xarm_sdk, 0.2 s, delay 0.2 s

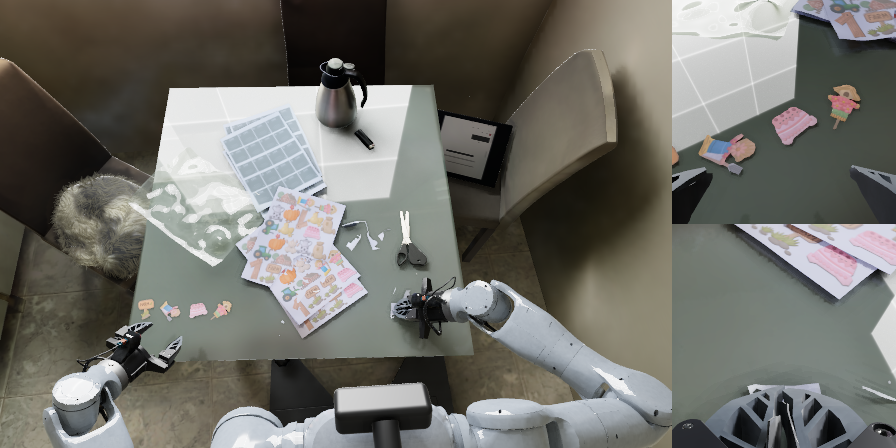R 299 -111 11, 14 70 -70, 98 -20 0, 3. L 259 466 89, 64 -31 -70, -45 -89 -1, 78. Camera 48 52 1146, 41 -1 -91, -5 -100 -1
right.set_servo_cartesian([298.8, -111.3, 11.0, 179.9, -45.5, 78.8])
right.set_gripper_position(27)
left.set_servo_cartesian([259.3, 466.2, 88.7, -179.3, -45.2, -27.1])
left.set_gripper_position(845)

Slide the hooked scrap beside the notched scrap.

right.set_servo_cartesian([310.5, -94.1, 8.1, 179.8, -45.1, 78.6])
right.set_gripper_position(26)
left.set_servo_cartesian([259.5, 466.4, 88.5, -179.3, -45.2, -27.1])
left.set_gripper_position(850)
